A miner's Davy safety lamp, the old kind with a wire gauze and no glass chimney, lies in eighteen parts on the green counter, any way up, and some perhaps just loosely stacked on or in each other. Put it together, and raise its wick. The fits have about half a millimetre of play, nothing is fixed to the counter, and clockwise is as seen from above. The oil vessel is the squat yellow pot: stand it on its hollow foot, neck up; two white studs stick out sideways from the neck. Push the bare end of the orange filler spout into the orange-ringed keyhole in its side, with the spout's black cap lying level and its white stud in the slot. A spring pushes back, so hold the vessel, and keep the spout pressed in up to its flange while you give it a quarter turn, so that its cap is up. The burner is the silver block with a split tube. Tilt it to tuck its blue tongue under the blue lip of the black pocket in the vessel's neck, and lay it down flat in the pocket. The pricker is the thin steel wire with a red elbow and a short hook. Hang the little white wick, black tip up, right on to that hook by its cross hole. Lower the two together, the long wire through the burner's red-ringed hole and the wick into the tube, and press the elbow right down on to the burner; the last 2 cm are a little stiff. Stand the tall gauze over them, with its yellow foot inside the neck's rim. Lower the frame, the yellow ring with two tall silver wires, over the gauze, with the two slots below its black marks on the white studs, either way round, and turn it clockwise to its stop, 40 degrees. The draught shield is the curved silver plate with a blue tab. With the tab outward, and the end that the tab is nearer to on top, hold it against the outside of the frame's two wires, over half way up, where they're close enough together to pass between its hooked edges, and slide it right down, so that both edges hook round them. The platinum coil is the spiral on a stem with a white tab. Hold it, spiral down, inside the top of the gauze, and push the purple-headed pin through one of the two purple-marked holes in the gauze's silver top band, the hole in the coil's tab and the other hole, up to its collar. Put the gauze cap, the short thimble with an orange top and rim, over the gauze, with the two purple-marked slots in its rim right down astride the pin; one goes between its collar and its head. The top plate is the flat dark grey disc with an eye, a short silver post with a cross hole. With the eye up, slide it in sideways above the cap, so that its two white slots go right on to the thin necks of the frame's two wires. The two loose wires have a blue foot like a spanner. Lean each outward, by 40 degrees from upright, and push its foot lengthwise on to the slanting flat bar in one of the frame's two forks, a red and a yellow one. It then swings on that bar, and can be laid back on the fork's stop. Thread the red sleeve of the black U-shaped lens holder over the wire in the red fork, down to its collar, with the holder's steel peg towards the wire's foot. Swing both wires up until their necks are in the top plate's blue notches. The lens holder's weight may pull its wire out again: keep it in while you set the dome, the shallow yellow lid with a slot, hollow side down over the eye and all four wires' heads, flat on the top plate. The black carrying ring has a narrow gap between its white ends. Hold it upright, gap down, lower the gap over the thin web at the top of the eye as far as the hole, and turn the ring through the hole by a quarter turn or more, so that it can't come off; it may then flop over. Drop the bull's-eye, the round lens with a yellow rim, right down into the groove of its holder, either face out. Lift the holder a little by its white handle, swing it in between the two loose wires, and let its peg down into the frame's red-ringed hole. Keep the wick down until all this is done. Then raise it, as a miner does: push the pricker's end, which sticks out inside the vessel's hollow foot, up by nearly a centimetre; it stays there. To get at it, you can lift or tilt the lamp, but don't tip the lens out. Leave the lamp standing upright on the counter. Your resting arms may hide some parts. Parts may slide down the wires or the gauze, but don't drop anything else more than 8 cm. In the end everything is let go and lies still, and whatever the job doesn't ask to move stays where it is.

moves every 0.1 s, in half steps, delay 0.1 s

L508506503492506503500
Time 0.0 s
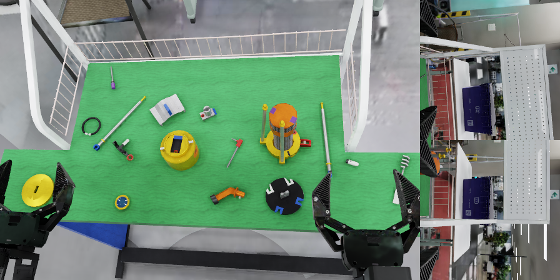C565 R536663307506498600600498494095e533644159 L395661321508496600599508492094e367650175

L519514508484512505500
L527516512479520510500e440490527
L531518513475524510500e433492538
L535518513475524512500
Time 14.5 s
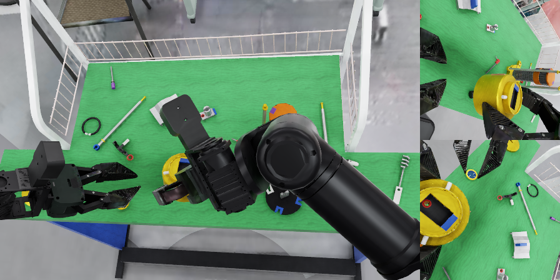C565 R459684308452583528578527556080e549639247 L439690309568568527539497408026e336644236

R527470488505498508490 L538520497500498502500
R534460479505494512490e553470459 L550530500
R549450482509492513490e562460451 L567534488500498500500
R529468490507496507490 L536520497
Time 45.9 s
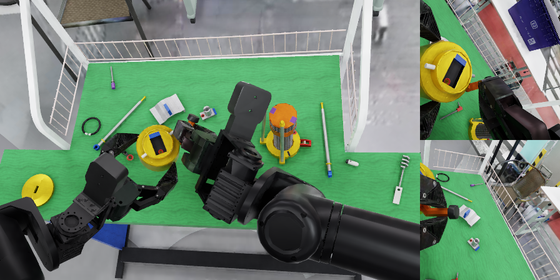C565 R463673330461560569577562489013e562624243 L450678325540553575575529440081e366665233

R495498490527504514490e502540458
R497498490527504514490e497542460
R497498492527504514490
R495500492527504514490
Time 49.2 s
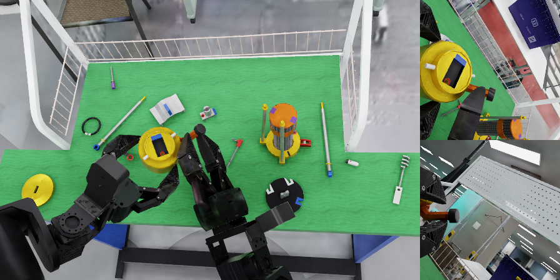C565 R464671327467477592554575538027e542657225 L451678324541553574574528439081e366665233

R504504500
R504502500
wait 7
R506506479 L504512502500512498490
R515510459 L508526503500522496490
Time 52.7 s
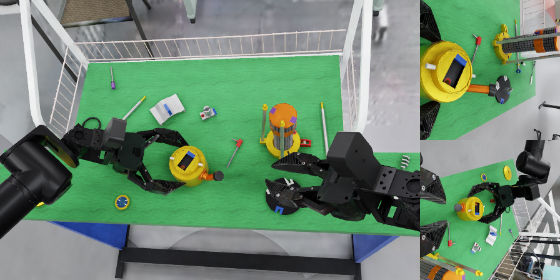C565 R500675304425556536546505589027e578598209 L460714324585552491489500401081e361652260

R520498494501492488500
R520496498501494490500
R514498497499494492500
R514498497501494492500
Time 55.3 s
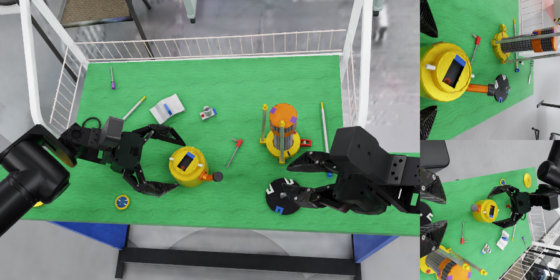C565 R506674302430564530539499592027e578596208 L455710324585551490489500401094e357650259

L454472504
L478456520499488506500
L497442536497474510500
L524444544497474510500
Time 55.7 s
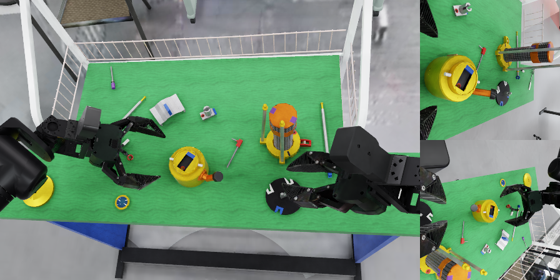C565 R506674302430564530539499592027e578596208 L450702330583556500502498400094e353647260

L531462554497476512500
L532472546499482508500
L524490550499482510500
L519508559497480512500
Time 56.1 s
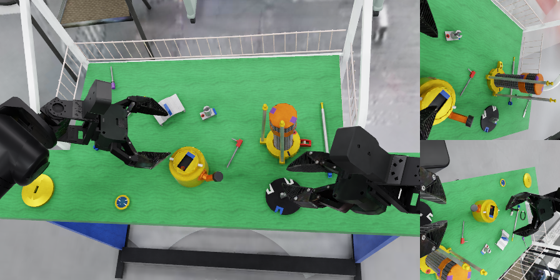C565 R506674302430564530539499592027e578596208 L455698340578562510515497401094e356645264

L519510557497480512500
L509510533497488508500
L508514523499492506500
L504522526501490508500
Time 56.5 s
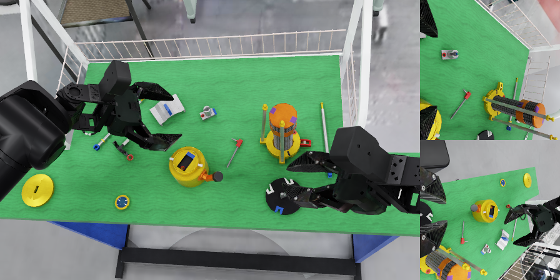C565 R506674302430564530539499592027e578596208 L458700350572567518527497404094e364646269

L508520521500490506500
L505516518500492504500
L503514514500494504500
L503512512500494504500
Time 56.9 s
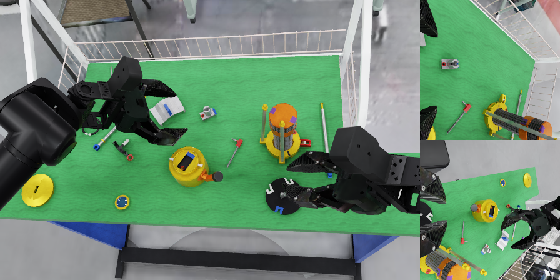C565 R506674302430564530539499592027e578596208 L460703354569569522532499405094e367646271

L503512510500494504500
L503512510
L503512512500496504500
L501510510
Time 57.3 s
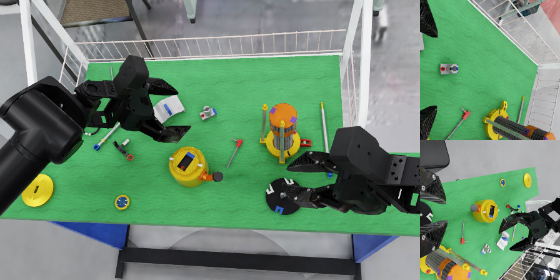C565 R506674302430564530539499592027e578596208 L460705356567570525535500406094e370646271

L502504502
hold
hold
hold
L510512503500498500460
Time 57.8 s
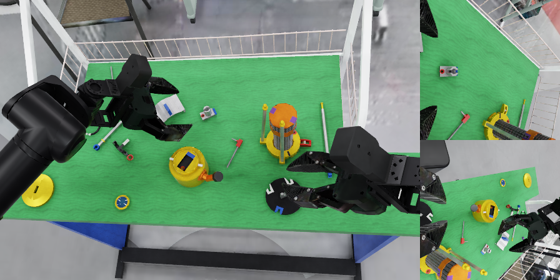C565 R506674302430564530539499592027e578596208 L460705356566571525535500406094e371646272

L517522507500498500460
L520524504500500500460
L512518505500500502460
L510512505500500502471
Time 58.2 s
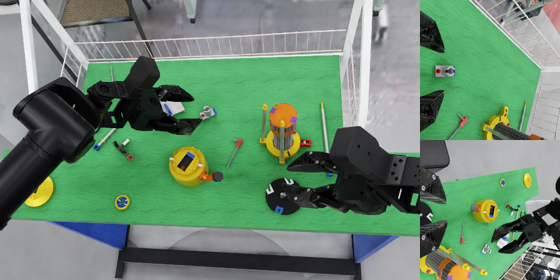C565 R506674302430564530539499592027e578596208 L464709357566571525536500407044e375647272

L508510505500500500481
L508512503500500500491
L508512503
L510512503
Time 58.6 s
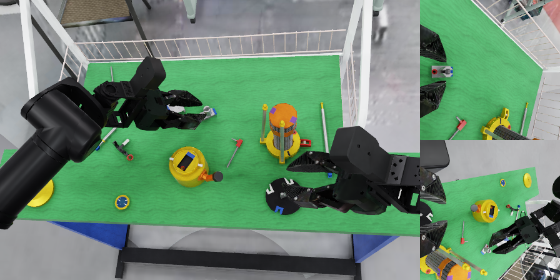C565 R506674302430564530539499592027e578596208 L466711358566571525536500407031e377647273

L506508503
L502504500
hold
L500502500
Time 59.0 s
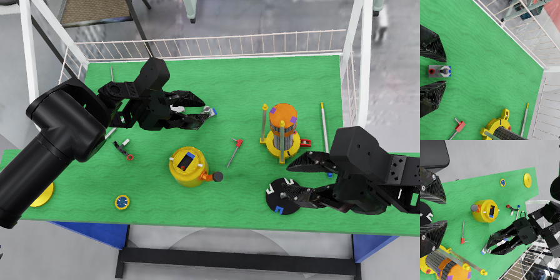C565 R506674302430564530539499592027e578596208 L467712358566571525536500407031e378647273

hold
L500500500500500500469
L502500500500500500469
L502500500500500500479
L500500500500500500485
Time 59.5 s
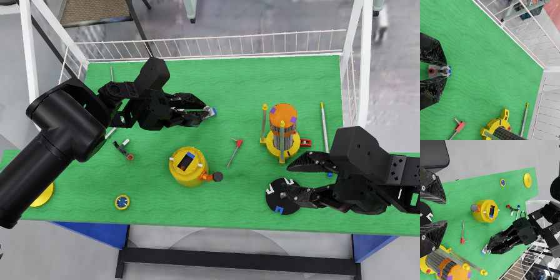C565 R506674302430564530539499592027e578596208 L467712359566571525536500407016e378647274

L500502500500500500485
L500502500500500500485
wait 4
L500484500
L500470500
L502454502
L500450502
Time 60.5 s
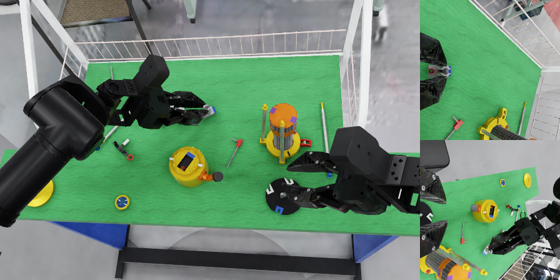C565 R506674302430564530539499592027e578596208 L467706358565571525536500407016e377646274

L500466502
L500486502
hold
hold
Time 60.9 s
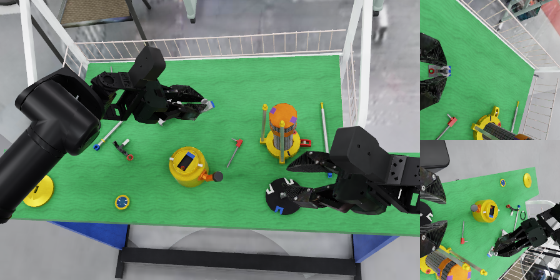C565 R506674302430564530539499592027e578596208 L467703359566571525536500407016e376645275

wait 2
L499478484490494503490
L497458468483490507490
L495426460481490512490
L490414451475490516490
L478406450477492518490
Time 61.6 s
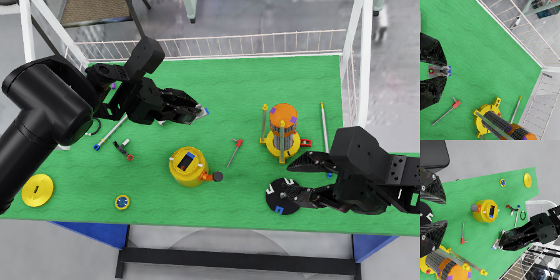C565 R506674302430564530539499592027e578596208 L464693349556581517544488411016e377639279

L470408450480494520490
L456422452484492525490
L432428455487486533490e459348558
L434460449493474533490e463398533
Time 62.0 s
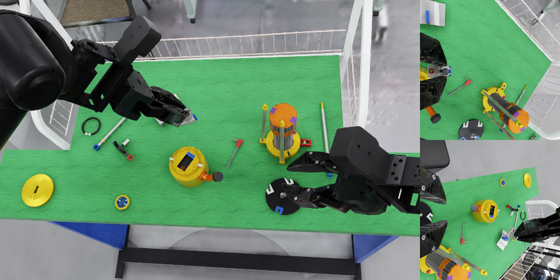C565 R506674302430564530539499592027e578596208 L459680339545589509549484415016e375626287

L437480445501464532490e455434514
L453512444506456528490e447474494
L463532445508452523490e448504482
L470544448506456520490e458520477
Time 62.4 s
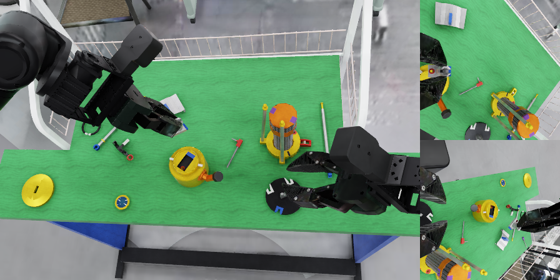C565 R506674302430564530539499592027e578596208 L456681333534592521565493425016e370622288

L478552452503464514490e470532476
L493550460501478508490
L506532475502488502490
L507522485504492500490
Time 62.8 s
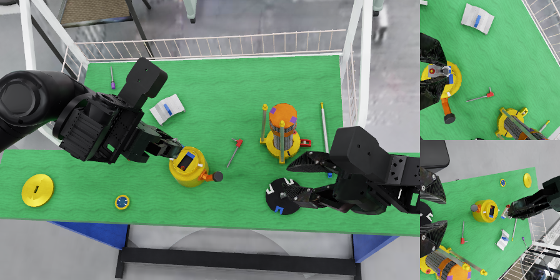C565 R506674302430564530539499592027e578596208 L455689327526592528577498436016e366626284

L505520488
L503518490500496500490
L503514492502494500490
L503514490502494502490
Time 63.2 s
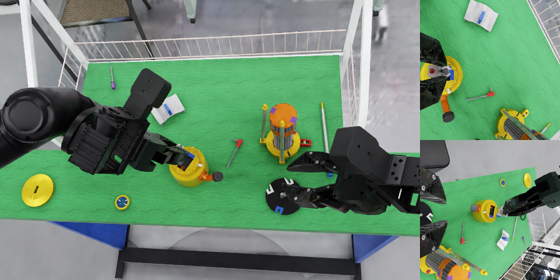C565 R506674302430564530539499592027e578596208 L455692326525592530579499439016e366629283

L503516490502494502490
L505512492
L503508494
hold
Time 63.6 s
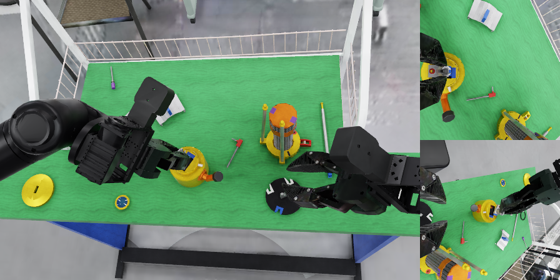C565 R506674302430564530539499592027e578596208 L456693324524592532580500440016e366631282

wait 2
L502510496
L501516492500500498490
L501520492
L498520498
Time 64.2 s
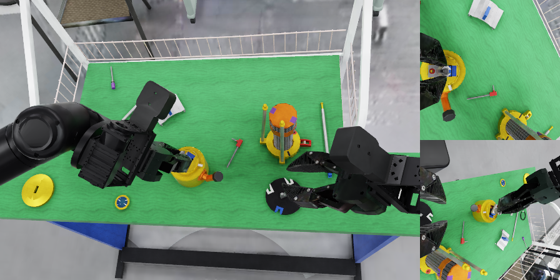C565 R506674302430564530539499592027e578596208 L456696324524592532580499440016e366632281

L500514502
L500512502500498498490
L502506502502498498490
L502502502
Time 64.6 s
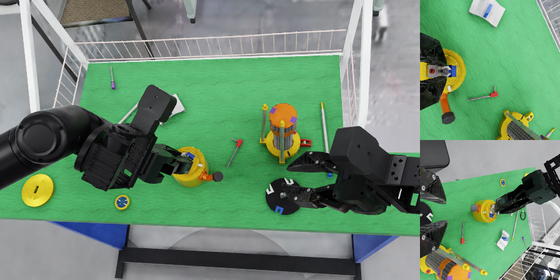C565 R506674302430564530539499592027e578596208 L456698324525591532581499441016e366633280

L502502504502500498490
L502502504504500498490
L502500502
L502500502502500498490
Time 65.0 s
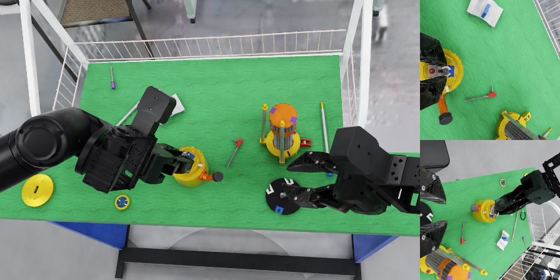C565 R506674302430564530539499592027e578596208 L457698325526590534581499441016e365634279

L500500502504500496490
L500500502504500496490
L500500500508500495490
L500502500509500493490
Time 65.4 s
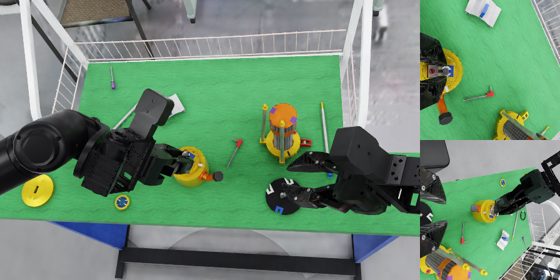C565 R506674302430564530539499592027e578596208 L457698325529588538580499441016e363635277

L500500498507500493490
L500500498507500493490
L500500498509500493490
L498500496509500493490
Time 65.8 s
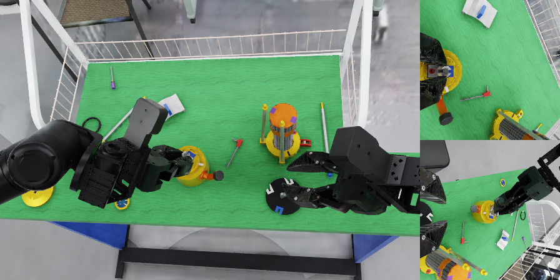C565 R506674302430564530539499592027e578596208 L457698325533583544580499440016e359637274

L498500496509500493490
L500502496509500493490
L500502496507500493490
L498502496507500493490
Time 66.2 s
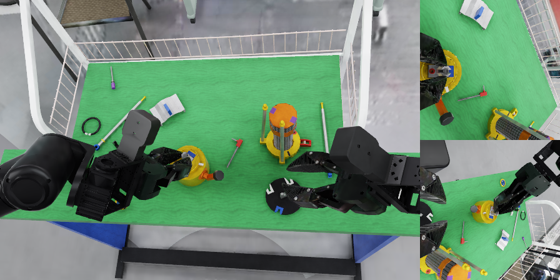C565 R506674302430564530539499592027e578596208 L457699325537579549580499440016e355639270

L498502496509500493490
L498502496509500493490
L498502496507500493490
L498502496507500493490
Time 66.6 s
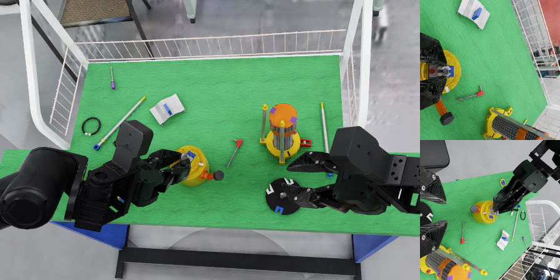C565 R506674302430564530539499592027e578596208 L456699324541574554580499440016e352640266

L498502496509500493490
L498502494509500493490
L498502496504500496490
hold
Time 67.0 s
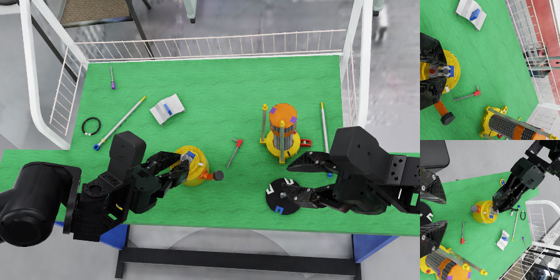C565 R506674302430564530539499592027e578596208 L456699324544569558580499440016e349641263

hold
hold
L500502498500500500514
L500502498500500500510
L500502498500500500508
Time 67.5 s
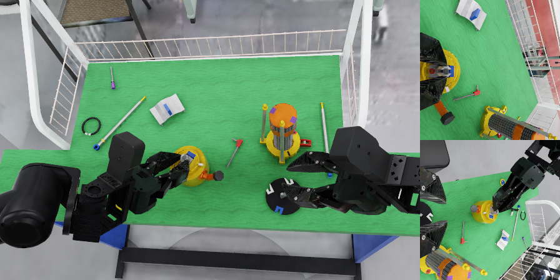C565 R506674302430564530539499592027e578596208 L456699324544569558580499440022e349641263

hold
hold
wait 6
R479516508495502506507
R457532516489504513507
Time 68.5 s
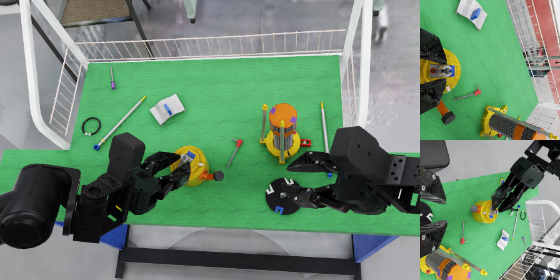C565 R504675303429563530539501592029e578599210 L456699324544569558580499440024e349641263

R449544518485506517505
R451548518485508517500
R455546516487508513500
R455546514487510513500
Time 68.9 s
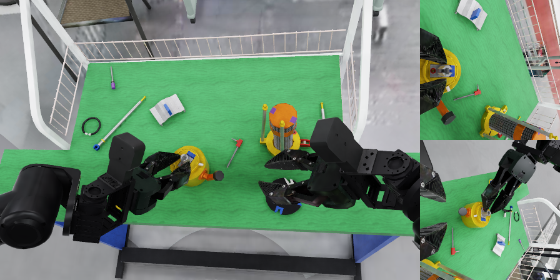C565 R492684308422556528543516589033e576608220 L456699324544569558580499440024e349641263

R455548516489514511500
R459546511489514509500
R474528506493510507500
R480524504496510504500
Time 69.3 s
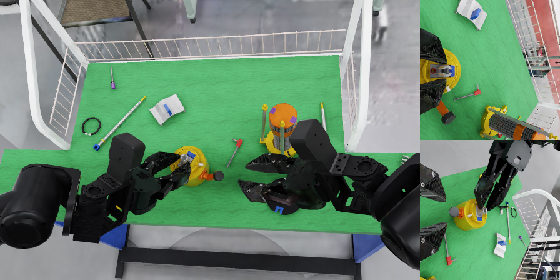C565 R485691310421554530548524584033e574613224 L456699324544569558580499440024e349641263

R480524506498510504500
R476524500496508504500
R484520503496508504500
R486514501498506504500
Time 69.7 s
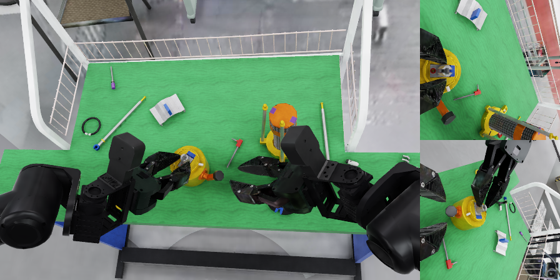C565 R481694311422552535553526581033e572617226 L456699324544569558580499440024e349641263

R490514501
R490514501498504502500
R490512503498506502500
R490512501498506502500
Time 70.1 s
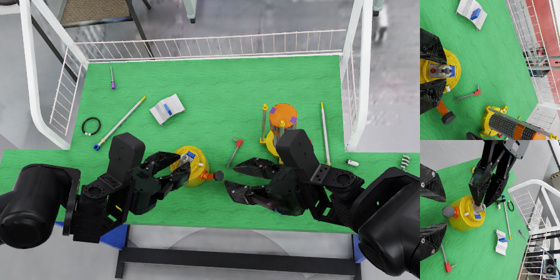C565 R478697312422551537555527579033e572619227 L456699324544569558580499440024e349641263

R492510501
R496508498
R502504500
hold
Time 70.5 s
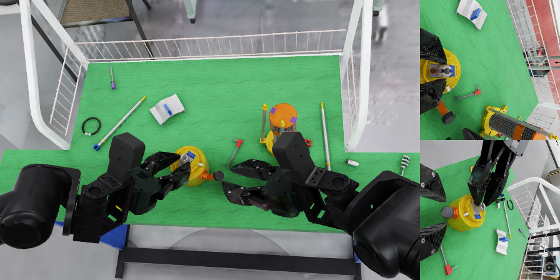C565 R477698312422550538556528578033e571620228 L456699324544569558580499440024e349641263

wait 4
R494508502496502500500
R487514507494504502500
R483512507
R486510505496502502500
R492506503
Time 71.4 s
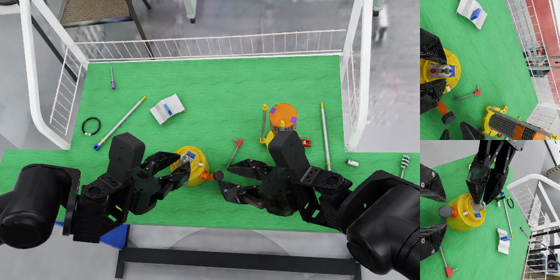C565 R474700313422550538557532576033e569622229 L456699324544569558580499440024e349641263

R492508503
R490508505
R488508503
R490508503
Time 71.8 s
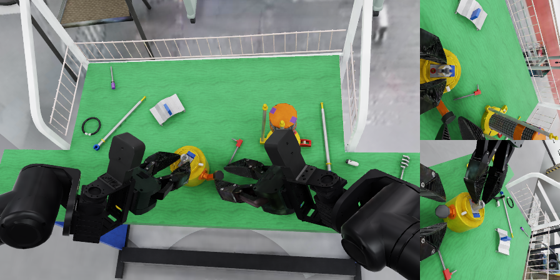C565 R472701314422550538557532576033e569623230 L456699324544569558580499440024e349641263

R494506500
R498504500
hold
hold
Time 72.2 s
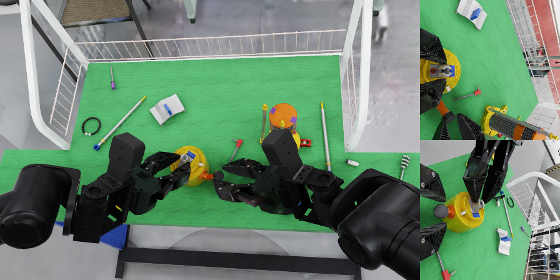C565 R472701315422550538557532575033e568624231 L456699324544569558580499440024e349641263

R498500498500498498467
R498500498500498498467
R498498500500500500476
R498498500500500502481
